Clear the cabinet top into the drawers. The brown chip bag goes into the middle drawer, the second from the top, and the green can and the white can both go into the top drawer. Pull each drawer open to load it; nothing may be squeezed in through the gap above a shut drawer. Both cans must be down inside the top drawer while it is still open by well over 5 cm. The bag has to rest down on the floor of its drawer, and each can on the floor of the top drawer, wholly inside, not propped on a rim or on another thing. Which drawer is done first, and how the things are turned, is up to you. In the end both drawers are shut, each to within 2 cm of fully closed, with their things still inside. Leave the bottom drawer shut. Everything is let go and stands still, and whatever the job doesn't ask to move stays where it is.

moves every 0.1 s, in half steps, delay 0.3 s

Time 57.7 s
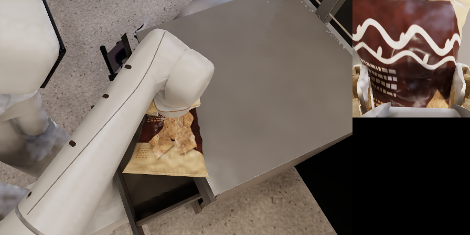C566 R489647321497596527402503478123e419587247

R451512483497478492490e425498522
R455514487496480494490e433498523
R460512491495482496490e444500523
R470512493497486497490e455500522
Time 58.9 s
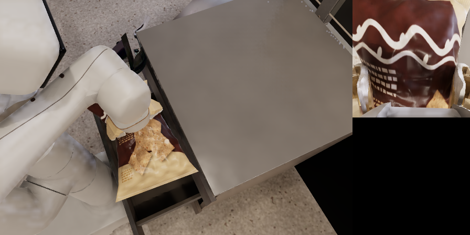C566 R470652315499598522416511448122e390586255

R499500502499498502460
R499500502499500502460
R500500500500500500460
R500500500500500500460
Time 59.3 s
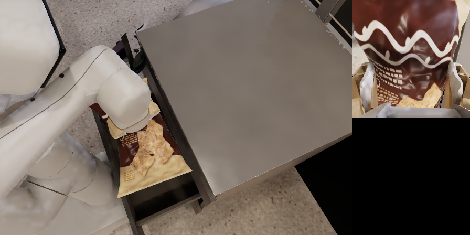C566 R470652315498598522416510447106e390586255

R500500500500500500460
hold
R500530500
R500558500
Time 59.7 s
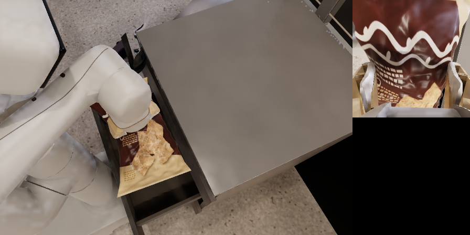C566 R470652315498598522416510447105e390586255

R497572497
R497572497
R496574498
R496574498
R499572497
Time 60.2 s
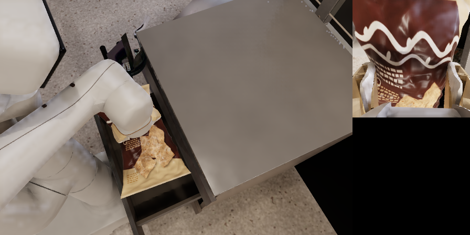C566 R470665315499598522416511447105e391586255

R499572497
R498574499
R498574499
R498574499
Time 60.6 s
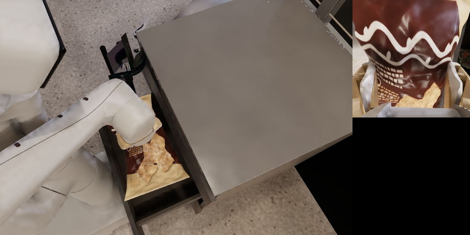C566 R470679315499598522416511447105e395586254

R498574499
R497574501
R499574502
R499574502
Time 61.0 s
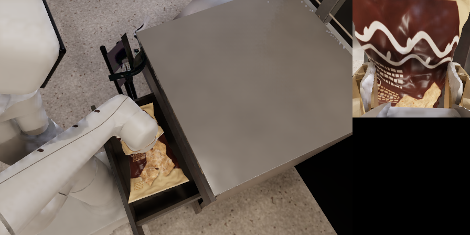C566 R471694315499598522416511448104e403586252

R499574502
R497574503
R497574503
R497574503
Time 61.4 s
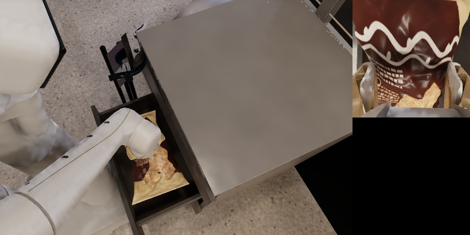C566 R472709315499598522415511448104e416588250

R497574503
R497574501
R498574499
R497574501
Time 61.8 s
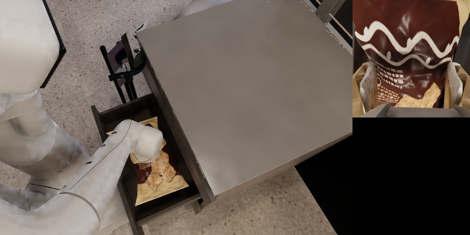C566 R472723316499598522416511448104e432591249

R497574501
R496576500
R496576500
R496576500
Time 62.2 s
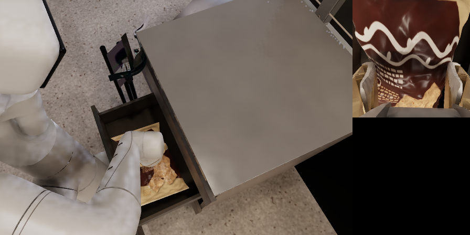C566 R473738316500598522416512448104e451596251

R497576501
R496576498
R497576501
R496576500
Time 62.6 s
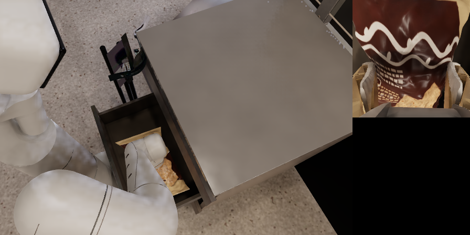C566 R474752316500598522416512447104e470606253

R494570499
R492548499
R495540498498500504460
R499538497499500502460
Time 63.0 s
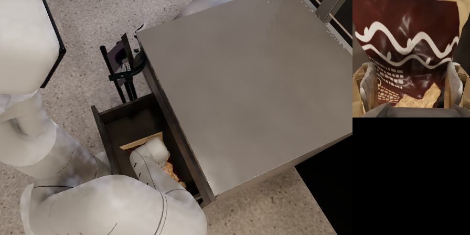C566 R475766317499598522416512446102e486619253

R496536498499500502460
R496530498500500500460
R497526497500502500460
R500500500
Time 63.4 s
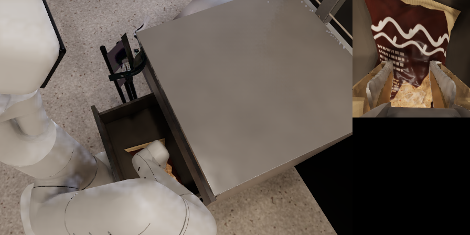C566 R474772317498598522416511446048e492627253

R500500500500500500515
R496496498500500500525
R497494497499500502517
R499494497e494492499
